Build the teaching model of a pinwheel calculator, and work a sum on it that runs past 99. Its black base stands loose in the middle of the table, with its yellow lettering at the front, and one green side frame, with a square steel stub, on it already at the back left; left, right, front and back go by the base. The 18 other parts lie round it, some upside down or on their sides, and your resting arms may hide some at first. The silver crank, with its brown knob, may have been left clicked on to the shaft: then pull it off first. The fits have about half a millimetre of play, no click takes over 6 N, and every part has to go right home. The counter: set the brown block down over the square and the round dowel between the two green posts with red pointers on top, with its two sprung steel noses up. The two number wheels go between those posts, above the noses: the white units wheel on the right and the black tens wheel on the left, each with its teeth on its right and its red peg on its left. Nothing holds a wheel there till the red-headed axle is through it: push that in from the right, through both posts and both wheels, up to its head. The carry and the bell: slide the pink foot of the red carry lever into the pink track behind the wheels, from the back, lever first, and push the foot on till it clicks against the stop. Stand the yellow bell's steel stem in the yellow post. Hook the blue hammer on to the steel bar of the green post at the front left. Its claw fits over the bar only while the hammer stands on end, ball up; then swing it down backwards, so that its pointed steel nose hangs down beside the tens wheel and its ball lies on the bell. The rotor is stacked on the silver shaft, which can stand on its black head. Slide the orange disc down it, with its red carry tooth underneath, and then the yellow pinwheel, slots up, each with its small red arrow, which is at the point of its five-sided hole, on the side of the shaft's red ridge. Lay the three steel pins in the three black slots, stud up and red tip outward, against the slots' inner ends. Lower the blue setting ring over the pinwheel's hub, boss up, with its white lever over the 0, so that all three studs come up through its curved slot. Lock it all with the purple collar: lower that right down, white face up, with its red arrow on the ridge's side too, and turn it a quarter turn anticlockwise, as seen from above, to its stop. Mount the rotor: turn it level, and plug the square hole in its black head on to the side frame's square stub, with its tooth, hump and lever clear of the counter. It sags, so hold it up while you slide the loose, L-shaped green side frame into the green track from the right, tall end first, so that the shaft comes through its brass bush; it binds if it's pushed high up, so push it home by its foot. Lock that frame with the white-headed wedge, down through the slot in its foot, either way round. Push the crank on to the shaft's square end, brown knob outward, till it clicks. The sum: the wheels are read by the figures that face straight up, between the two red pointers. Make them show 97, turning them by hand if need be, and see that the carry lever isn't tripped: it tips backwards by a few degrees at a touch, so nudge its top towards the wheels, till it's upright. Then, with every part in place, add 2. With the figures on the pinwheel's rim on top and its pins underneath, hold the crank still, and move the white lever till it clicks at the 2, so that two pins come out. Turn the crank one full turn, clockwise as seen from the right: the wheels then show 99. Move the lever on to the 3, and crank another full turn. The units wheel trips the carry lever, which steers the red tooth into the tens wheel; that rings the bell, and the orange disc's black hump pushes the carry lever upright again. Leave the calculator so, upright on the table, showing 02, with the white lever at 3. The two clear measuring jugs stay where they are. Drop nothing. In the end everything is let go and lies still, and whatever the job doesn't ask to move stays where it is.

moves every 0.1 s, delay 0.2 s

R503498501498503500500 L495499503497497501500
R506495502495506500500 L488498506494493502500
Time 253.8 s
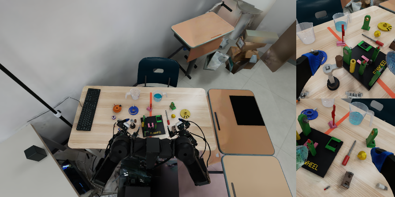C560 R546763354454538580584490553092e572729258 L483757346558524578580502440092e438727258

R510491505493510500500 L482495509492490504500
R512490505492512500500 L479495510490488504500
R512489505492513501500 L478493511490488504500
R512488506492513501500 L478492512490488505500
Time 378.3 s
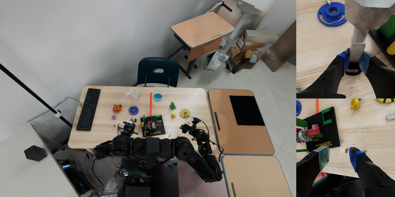C560 R565765347466575557590543496028e584719262 L476798362527551582595502468014e429735294

L515470507511512509490
L515481507510513510490
L514484506510513510490
L513485508510512511490e500500503
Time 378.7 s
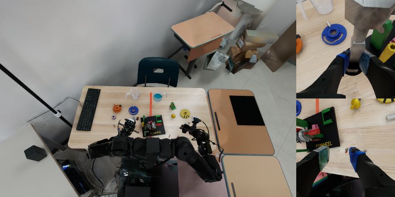C560 R565765347466575557590543496028e584719262 L480786362532546583589516457014e423729294

L514485508510513511490e501501503
L513484508511512510490
L514484508511512510490
L514484508510513510490
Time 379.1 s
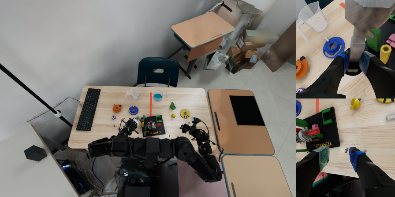C560 R565765347466575557590543496028e584719262 L484783362540542581575536444014e423728296

L515485507510513510490
L514484508511512510490
L514485507510513510490
L514484507510513511490
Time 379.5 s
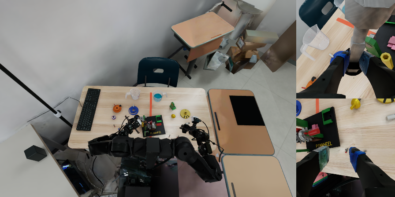C560 R565765347466575557590543496028e584719262 L489780364549539578557554438014e423727299

L513484508511512511490
L514484508511513510490
L514484507510513510490
L514484508511512510490
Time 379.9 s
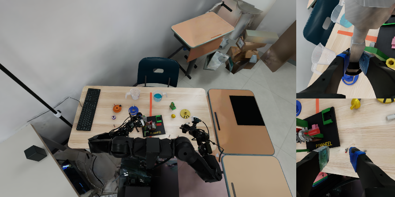C560 R565765347466575557590543496028e584719262 L492777365556538574537568437014e423726302

L515483507511513510490
L514484507510513510490
L515483508511513510490
L516483507511513510490e504502507
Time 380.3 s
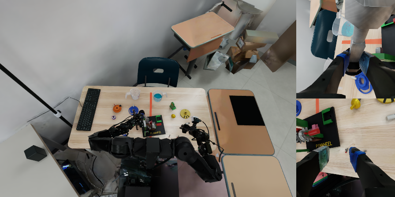C560 R565765347466575557590543496028e584719262 L496774366564540566509581442014e423725306

L516483507510513510490e504503507
L516481508510512508490
L515481508511513509490
L516481508512513509490
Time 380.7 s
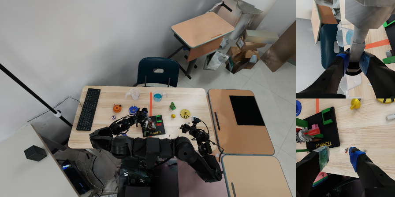C560 R565765347466575557590543496028e584719262 L500771368569543558485587453014e424725310

L516483507511513510490
L516484506510513510490
L515483507510513510490
L509487506507508505490
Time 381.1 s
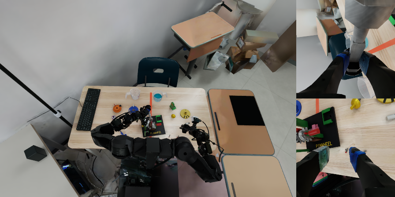C560 R565765347466575557590543496028e584719262 L504767371572547551464588470014e426724315

L504491505504502500490e503504501
L501496503e502505497
L502496502
L501497501
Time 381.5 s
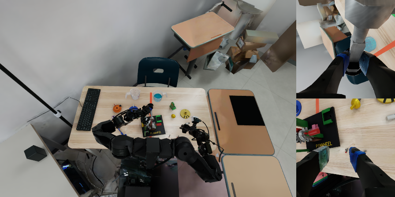C560 R565765347466575557590543496028e584719262 L506764373574548547455587481014e427723318

L501496502
L501497502
L501498501
hold
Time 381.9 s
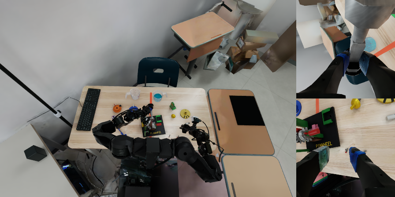C560 R565765347466575557590543496028e584719262 L506764373574548547456588480014e427724318

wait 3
R497499501503497498509
R494498501506494495509
R489497501509491493505
R486497500510489492500e493504493
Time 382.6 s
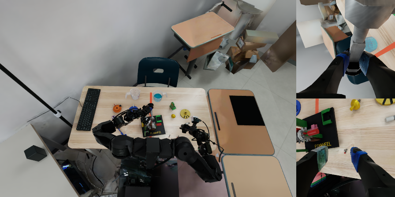C560 R565765347467574558591541499034e583719261 L507763373574547548456588481014e428724318

R485496500511488491500e493503493
R485495501512488491500
R484495500511487491500
R485497500511487492500
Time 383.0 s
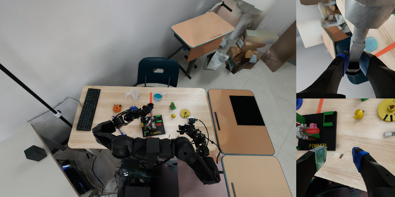C560 R561764348468569564595527519037e581720259 L507763373574547548456588481014e428724318

R485496500511488492500
R485497499511488491500
R484495500511487491500
R485496500511488492500
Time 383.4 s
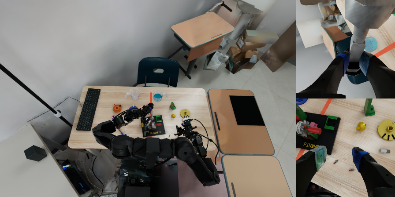C560 R556762349466563570592508538037e580719258 L507763373574547548456588481014e428724318

R485496500511488492500
R484497499510488491500
R484496499511487491500
R484495500511487492500
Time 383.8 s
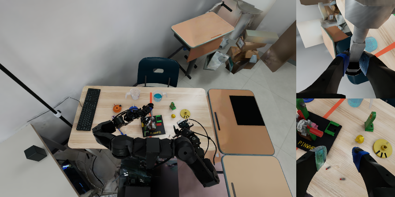C560 R550760349462557573584488553037e580719257 L507763373574547548456588481014e428724318

R486496500511488491500
R486496500511487491500
R486496500511487491500
R486495501512488490500
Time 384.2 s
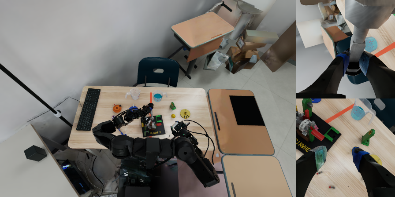C560 R544758349456550574570468563037e581719258 L507763373574547548456588481014e428724318

R487496501512488491500
R487496501511488491500
R488497501511488490500
R486496501511487490500
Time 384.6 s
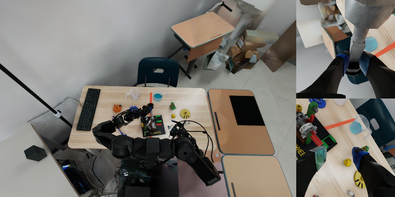C560 R538756349449544574553448567037e583719260 L507763373574547548456588481014e428724318

R487496500511488490500
R487496500512488491500
R486496500512487491500
R487497501511488490500
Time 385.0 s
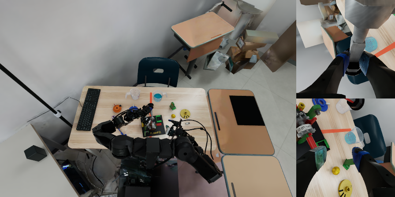C560 R533754350444541572535432565037e585719263 L507763373574547548456588481014e428724318

R487497501511488490500
R487496500511487491500
R488496500512487491500
R488497500512488490500
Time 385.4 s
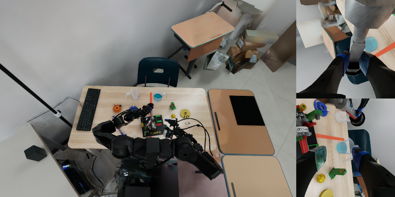C560 R527753349436537567511418556037e587720268 L507763373574547548456588481014e428724318

R487497500511488490500
R487496500511487490500
R492498500507492494500
R493498499506494495500
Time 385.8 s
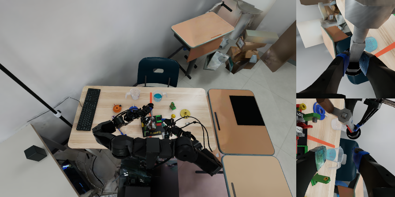C560 R522751350430536562490409541037e589720273 L507763373574547548456588481014e428724318

R492499499507492494500
R492498499507492494500
R495499500504495496500
R495499499503495496500
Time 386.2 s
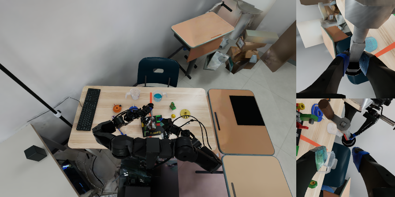C560 R519750349427536559478407530037e590721276 L507763373574547548456588481014e428724318

R494499499505493495500
R493499499506493494500
R494500499505494495500
R497501499502497497500
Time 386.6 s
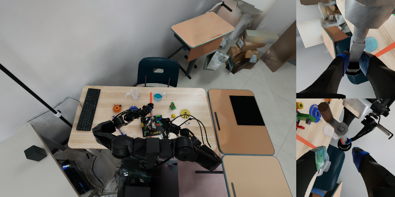C560 R517750350425536556472407523037e590722278 L507763373574547548456588481014e428724318

hold
hold
hold
hold
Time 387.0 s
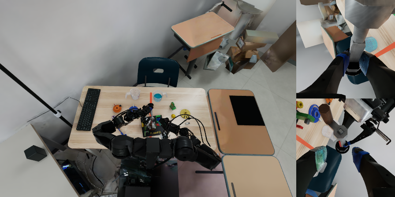C560 R515750349424537554467407517037e590723280 L507763373574547548456588481014e428724318

R498501501
R496502503
R494502504
R494503504
R494503504
R494503504
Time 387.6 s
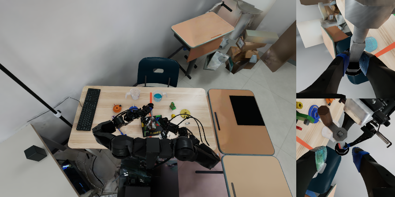C560 R514750350424537554466407517037e589725281 L507763373574547548456588481014e428724318

R496502503
R497502503
R495503503
R494503504
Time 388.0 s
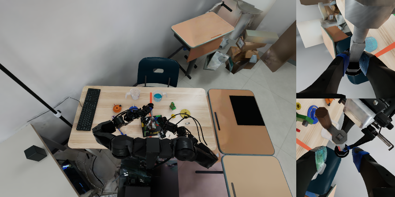C560 R512751352424537554466407517037e587727282 L507763373574547548456588481014e428724318

R494503504
R494503504500499501500
R495503503
R495503504
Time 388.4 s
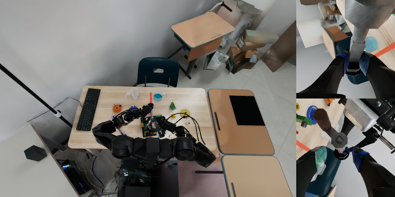C560 R510752353424537553466407517037e586730284 L507763373574547548456588481014e428724318

R493503504
R493503504
R494503503
R497501501
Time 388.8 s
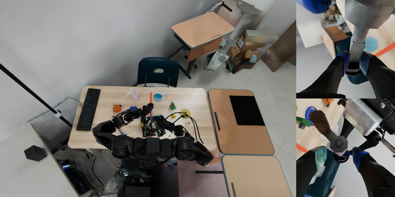C560 R507753355424537553466407516037e584732285 L507763373574547548456588481014e428724318

hold
hold
hold
R500501500499500500463
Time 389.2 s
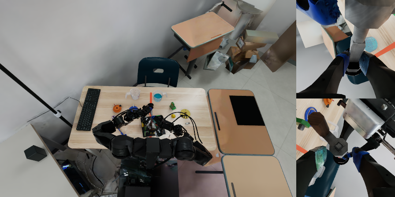C560 R506754355424537553466407516037e583733286 L507763373574547548456588481014e428724318

R500501500500500500463
R499500500500500500475
R499500500500500500475
R500500500500500500475
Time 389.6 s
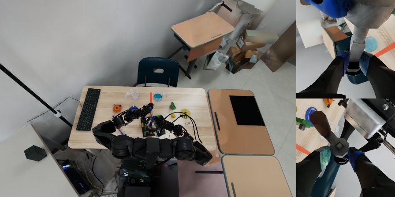C560 R507754355424537553466407517026e583733286 L507763373574547548456588481014e428724318

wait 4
R500499498 L500500501
R500499497 L499500503
R500500496 L500501504
R500499494 L499500506
R501498492 L499499508
R500497490 L497499512
R499498492 L495499511
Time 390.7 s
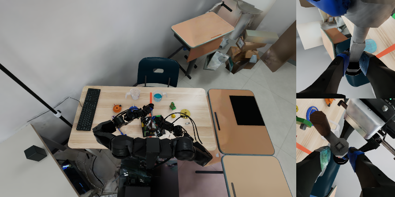C560 R507754354425538554466408517026e583733285 L507764373575548545457588480014e428724318

R501498495 L498499508
R501498494 L499500508
R501497495 L499500507
R501497499 L499499504
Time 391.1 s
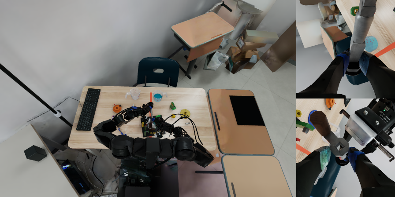C560 R506754351424538552466408518026e584732284 L506764376574547547457588480014e429724319

R502497501
R502498501
R502498501
R501498501
hold
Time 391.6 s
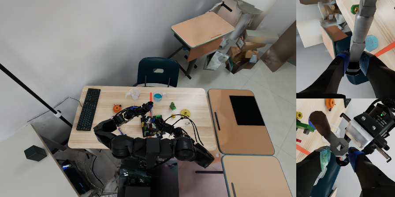C560 R507754350424538552466408517026e584731283 L506764378574547547457588480014e429724320

hold
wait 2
R502492500499502502490
R505483501498504503490
R510496502494509505490
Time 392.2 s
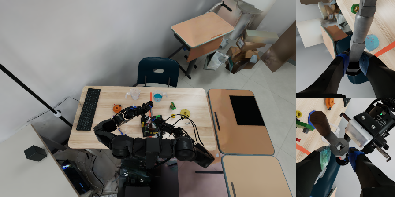C560 R507753350424537553467407517026e585731282 L506764378574547548456588481014e429724320

R515511503491513507490
R518522502489515507490
R518523504489515508490
R517524504489515509490
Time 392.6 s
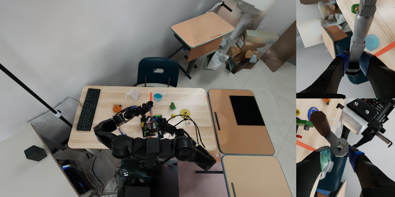C560 R510751351427536558476407527026e585729279 L506764378574547548456588481014e429724320

R518524505490516508490
R518524503489515508490
R518524503489515509490
R519524504490516508490
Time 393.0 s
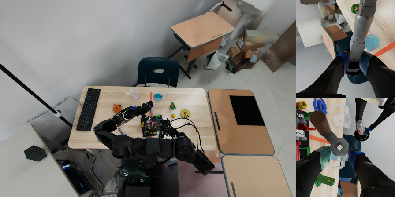C560 R518760353438537569497411545026e582730273 L506764378574547548456588481014e429724320

R518525503489516508490
R518524503489515508490
R518524503490515508490
R518524502490515509490
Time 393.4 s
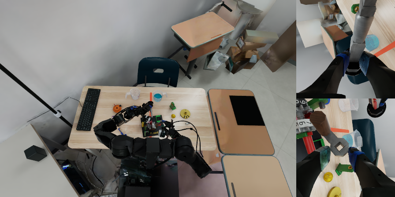C560 R526769355449541576519419556026e578732269 L506764378574547548456588481014e429724320

R517525502489515509490
R518524502489515508490
R517524502489515508490
R517524503489515508490
